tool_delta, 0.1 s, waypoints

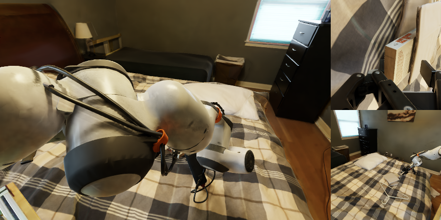R 118 616 551, -46 63 63, -38 -78 50, 56. Camera 695, 2 55 84, 100 -3 0

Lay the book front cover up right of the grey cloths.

R502499502501501500499
